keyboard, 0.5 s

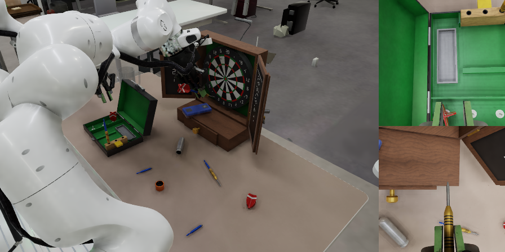R 38 490 883, 46 88 -5, 67 -39 -63, 10. L -324 595 1023, 36 84 -42, -77 1 -64, 25. Camera 720, 0 58 82, 100 0 0

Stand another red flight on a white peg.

R> a38 f7 s7 i2 e11 j8 x10 L> d18 r50 s44 e13 x1
